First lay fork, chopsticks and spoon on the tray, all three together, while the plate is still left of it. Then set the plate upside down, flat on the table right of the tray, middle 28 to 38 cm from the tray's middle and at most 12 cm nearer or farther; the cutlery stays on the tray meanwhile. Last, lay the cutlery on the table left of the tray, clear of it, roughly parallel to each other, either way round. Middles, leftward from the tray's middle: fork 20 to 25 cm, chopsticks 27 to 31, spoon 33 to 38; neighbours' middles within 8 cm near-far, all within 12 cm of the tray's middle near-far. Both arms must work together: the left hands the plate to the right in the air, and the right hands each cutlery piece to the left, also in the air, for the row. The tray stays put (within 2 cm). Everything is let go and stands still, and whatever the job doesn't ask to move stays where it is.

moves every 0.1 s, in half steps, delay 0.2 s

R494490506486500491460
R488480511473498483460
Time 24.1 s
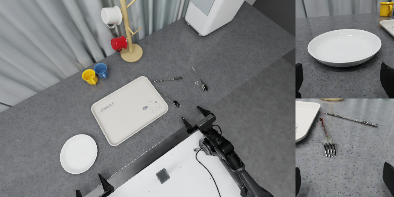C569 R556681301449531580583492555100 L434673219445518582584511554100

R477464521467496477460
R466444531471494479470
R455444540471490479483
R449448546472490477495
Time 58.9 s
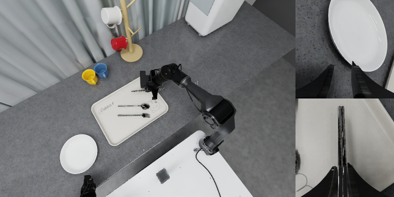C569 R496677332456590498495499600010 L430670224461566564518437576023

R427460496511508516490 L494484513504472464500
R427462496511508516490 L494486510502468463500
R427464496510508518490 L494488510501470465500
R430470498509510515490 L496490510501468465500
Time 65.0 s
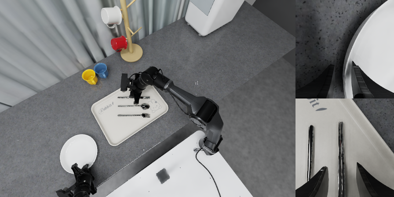C569 R477673326455590499502502600033 L423681233473583548455445570023

hold
hold
hold
R500500500499500502530 L501502498500500500478
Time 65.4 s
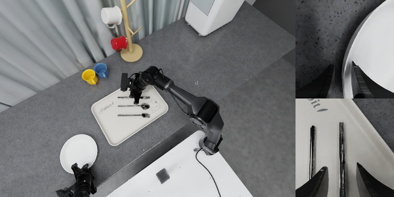C569 R477672326455590499502502600033 L423681234472583548455444570023

R500502500499500502530 L501502498500500500478
R500500500500500500516 L500500500500500500492
hold
hold
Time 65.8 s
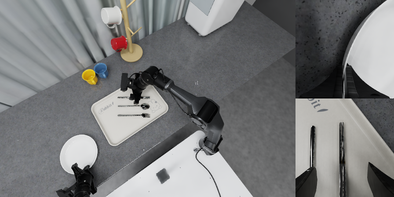C569 R477672326455589499502502600062 L423681233473583548455444570005

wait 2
R501494498497500505500 L501470498
R502484494492502509500 L501440498
R502484497493504507500 L500442500
R503482495492504509500 L503436514508514505496
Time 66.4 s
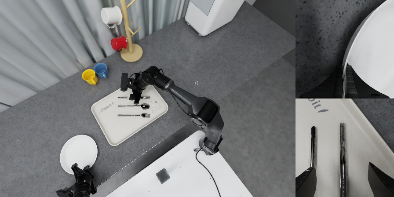C569 R477671325454589498503504600062 L423680233473585546455447571005

R505480492489504510500 L507434526512528510496
R507478488485506512500 L512434541511540512496
R509476486485506512500 L514436549511546512496
R507476485485504512500 L515444555511548512496
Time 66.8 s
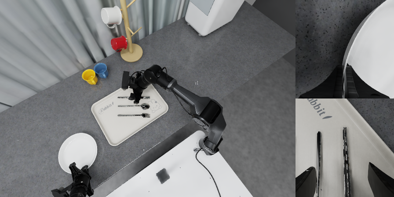C569 R477667324449586495505508600062 L424672236477583551466444576005

R508476484485504512500 L516454557510548511496
R506478483484504511500 L517458558510546511496
R507478481483504513500 L517458558511546512496
R507478481483504513500 L519458559513546513496
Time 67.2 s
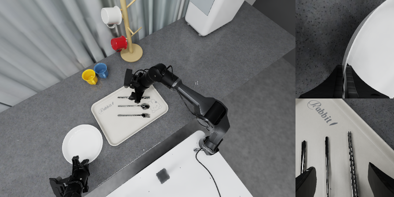C569 R478662322443582492508515599062 L427667243488581557491442581005

R507478481483504513500 L519456559514546511496
R506478480483504513500 L521456561516544512496
R506480480483502513500 L521456561519544512496
R506480480483502513500 L524454560520544513496
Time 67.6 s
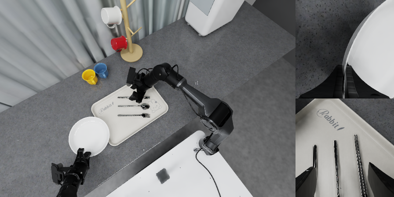C569 R479658319437577488510523597062 L429664252498579561517440578005

R504478479483502513500 L524454560523544512496
R504478479480502513500 L526452559525544513496
R505478477480502513500 L528452560526544514496
R505480477480502513500 L531450560527542513496
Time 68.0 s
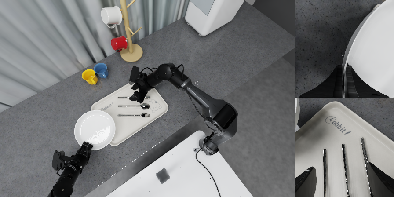C569 R480654317432572485511530595062 L431662260508576565541438567005

R505480477480502513500 L532446561529542514496
R502480478480502513500 L535446560532542513496
R502478478480502513500 L538444560534542514496
R502478478480502513500 L541442559535542515496
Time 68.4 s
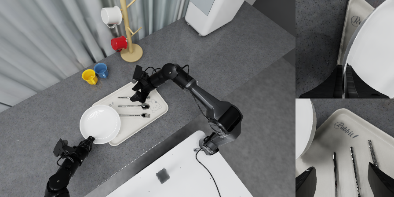C569 R481649314427566482511537592062 L433661268515571569562439549005

R503478476479500515500 L541438559536540514496
R502480478479500515500 L541438555536538514496
R501484479480500513500 L540436549536532511496
R502486482482500510500 L538436541533528507496
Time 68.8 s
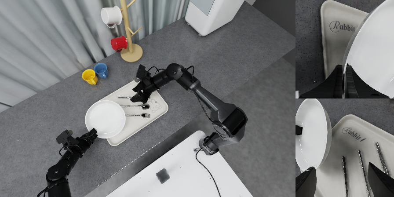C569 R482645311423560480511544589062 L435660276522565573577443528005

R499492487486498508500 L532438528528518501496
R499496487486498508500 L533438523526516500496
R498498489486498508500 L534436521525516497496
R498496489486498508500 L534434521527516498496
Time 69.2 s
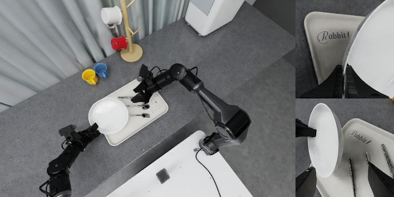C569 R483643309420556479510548587062 L436660281525561575584447515005

R498494489487498506500 L534434521527516498496
R498494489487498506500 L537434521525516497496
R499496487486498508500 L537432521525516497496
R498498489485498505500 L535432515525514494496
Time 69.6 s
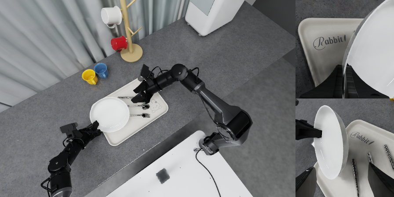C569 R483642309419554478510550586062 L436660284526559576587451508005

R495500492488498504500 L534432510521510492496
R494502494488496504500 L532434506518508490496
R494502494488496504500 L533434504519508488496
R494502494489496502500 L531434503517506487496
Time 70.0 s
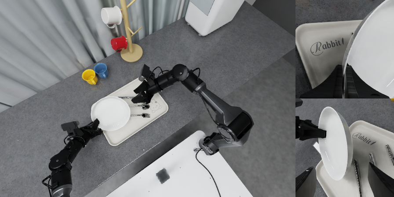C569 R483641308418553478510551586062 L437660285527558577588453504005

R494504494491498504500 L531434503517506487496
R493504496492498502500 L528442501515506491496
R496506500494498501500 L522454500511506493496
R498506499 L513474499508504495496
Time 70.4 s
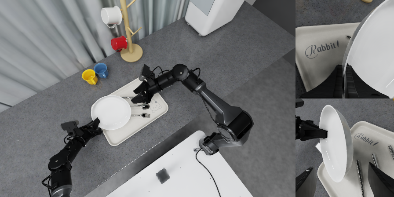C569 R483640307417551476509553584062 L439655286530553579587450501005

L506488499
hold
hold
hold
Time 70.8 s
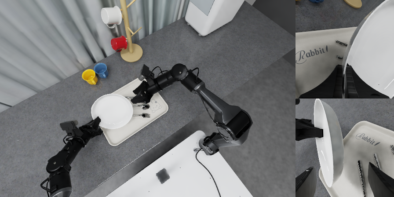C569 R483641307418551475508555583062 L441652286533550580586448497005

hold
R476512489499502497500
R454522483499504497500
R448524481500506496500
R451526488502506497500
R460524496502506497500
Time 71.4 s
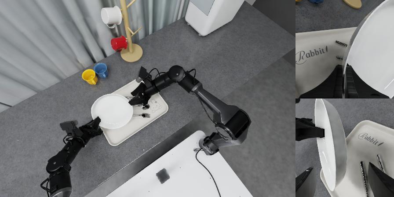C569 R478643304418551474508556583062 L441652286533550580586449497005

R467520500503506499500
R471514501503506499500
R476510501504504500500
R479506503
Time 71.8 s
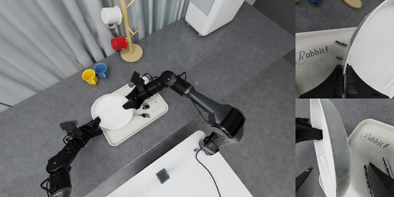C569 R472647303419552474510556582062 L441652286533550580586449497005

R480504502
R480502502504504500500
R480498502505504503500
R483494501505504503500
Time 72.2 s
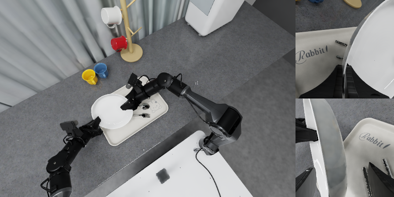C569 R470650302419553474510556582062 L441652286533550580586448497005

R488490504505504503500
R491488504505504503500
R493486503505504503500
R493486503505502503500
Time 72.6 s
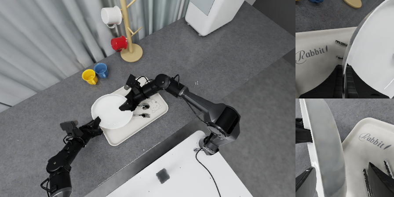C569 R468651302419553474511556582062 L441652286533550580586448497005

R495486504505502503500
R495486504505502503500
R495488504
R496490502
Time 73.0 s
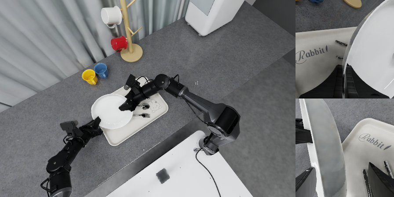C569 R468651302419553475511556582062 L441652286533550580586448497005

R499494502
R502496501
hold
hold
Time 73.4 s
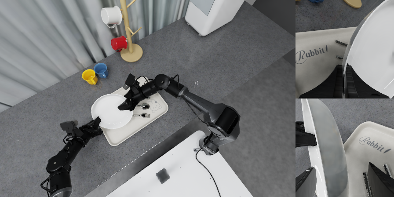C569 R467650302418552476511555583062 L441652286533550580586448497005

R502498501500500500460
R500498500500500500460
R501498498500500500460
R501498498500500500471
R502500501500500500486
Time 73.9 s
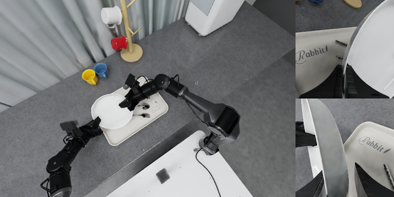C569 R467650302418552476511555583014 L441652286533550580586448497005

R501498498500500500487
R499500497500500500487
R499500497500500500487
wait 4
L499500502500498500534
L499500502500498500534
L497500501499498502524
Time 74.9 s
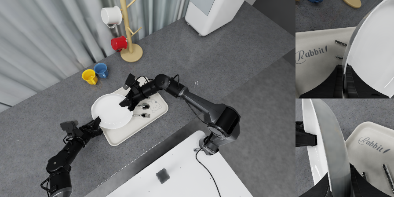C569 R467650303418553476511554583013 L441652286533550580586448497014

L497502501499498502505
hold
hold
hold
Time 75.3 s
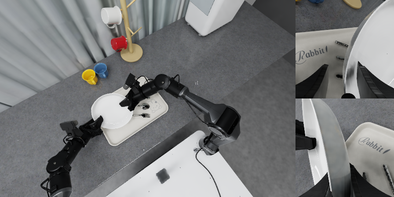C569 R467650303418553477511554583013 L440652286532550581585448498038

L493486474
L483472449
L485476453
R508484505514504504490 L486478451
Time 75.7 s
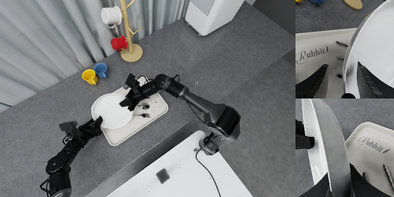C569 R467650303418553477511554583013 L439649283531550581586449498038

R516468512531506508490 L486482451
R530462524542510508490 L487484454
R539466532548512507490 L490488463
R546478539549516505490 L494498480
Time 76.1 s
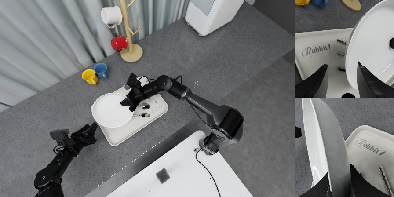C569 R470646304416552485512545588013 L436644275531550581587450498038

R549486545548516502490 L496504491
R552490549550518499490 L498508496
R555492556552518497490 L498506499
R557494560552520497490 L498508499
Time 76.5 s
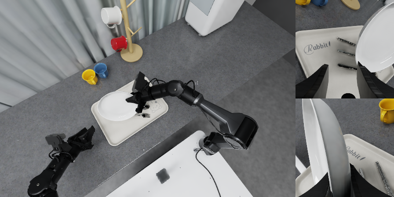C569 R477643308415552503517522596013 L436643273531550581587450497038

R557496563553520495490 L498508499
R558498565552520493490 L498506499
R559498568553522491490 L499506502
R560498569554522489490 L499504502
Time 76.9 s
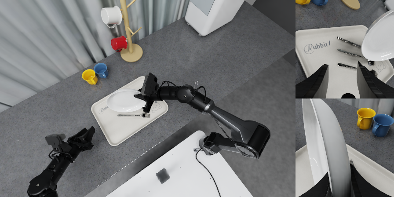C569 R487643314416550522524498597013 L436643273532550581586449497038

R560498569554520489490 L499504502
R562498570555520488490 L499504502
R562498570556520486490 L499504502
R562496570557520484490
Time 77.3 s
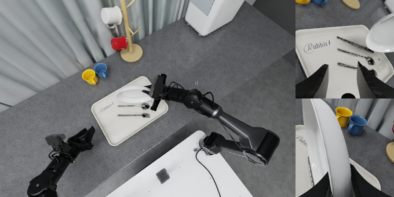C569 R497644321421547540531473591013 L436643272532550581586449497038

R562496570557520484490
R562496570557520482490
R565496570556520479490
R565494570555520476490
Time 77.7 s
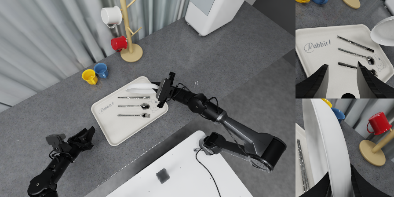C569 R507645328428541557534450579013 L436644273532550580586449498038

R564494567557520474490
R564494567555518473490
R564494564556518472490
R562494563554516470490
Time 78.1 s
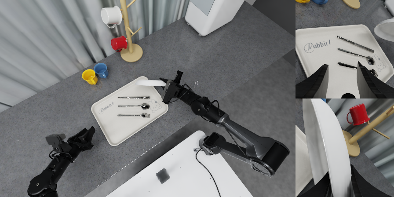C569 R517648336438535571533430563013 L436644273532550580586449498038

R561492560554516470490
R560494559552514467490
R560496559551514464490
R557504560549512460490
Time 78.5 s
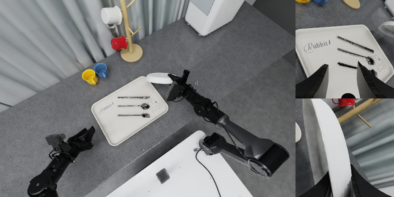C569 R529650344450528582526414544013 L436644273532550580586449498038

R555510559547510459490
R544520549541506457490
R531522541536500461490
R517520532530498467490
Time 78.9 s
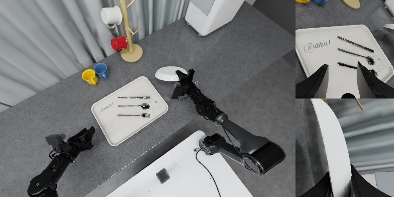C569 R541654351462522590510404528013 L436644273532550580586449498038

R506506525525494476490
R496502517521494485490
R490504512519494493490
R488506511518492495490
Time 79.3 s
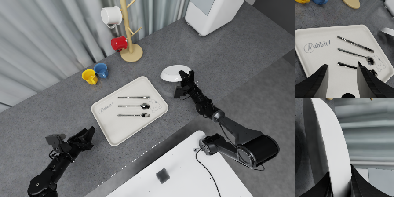C569 R545659354466522591498403522013 L436644273532550580586449498038

R486496510517492496490
R486498508515492495490
R487502506512494496490
R487508506512494496490
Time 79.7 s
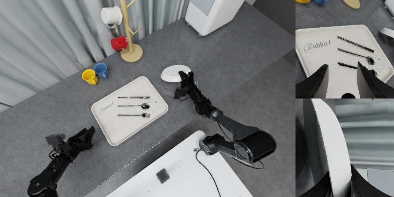C569 R545661355466519592497402520013 L436644273532550580586449498038

R487512506510492495490
R485514505509492496490
R485512505508492495490
R486510503506492494490
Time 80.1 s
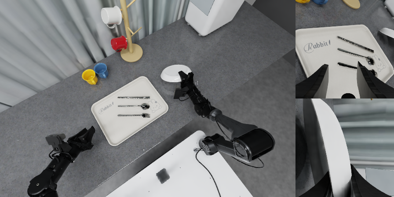C569 R545662355466517593497401517013 L436644273532550580586449498038

R486508503505492496490
R486510503505492496490
R486508503505492496490
R486508503505492496490
R488508500503494495490
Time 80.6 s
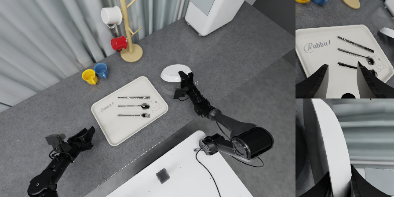C569 R545662355466516593497401516013 L436644273532550580586449498038

R491506499
R496504500
R496504500
R498504499
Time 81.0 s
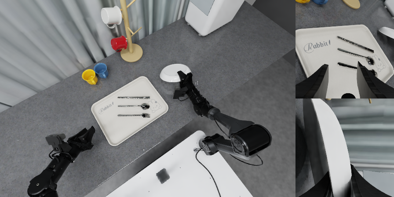C569 R544662356464514592496401514013 L436644273532550580586449498038

hold
hold
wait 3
R499512497487500494540
R500522496474500488540
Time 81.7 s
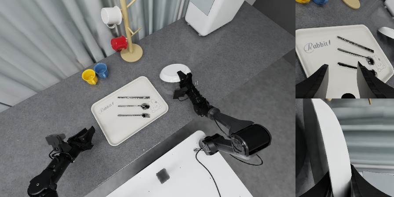C569 R544662356464514592495401514013 L436644273532550580586449498038

R500522496465500485540
R500498500470500488540
R498488503473500487540
R501490503471500489527
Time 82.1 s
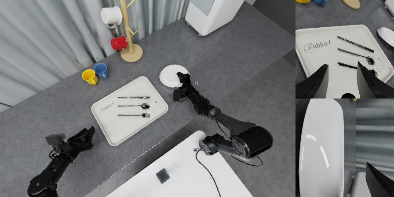C569 R544672353466538586485408535072 L436644273532550580586449498038

R503492502471502489510
R505492503471504489500
R505494503470504488500
R503498499467502489500
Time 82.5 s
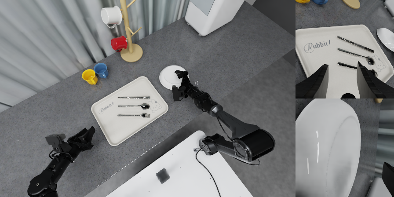C569 R544675352470558576477418553098 L436644273532550580586449498038

R501504498465500487500
R500508496464500489500
R508504484475502494500
R515500469488502497500
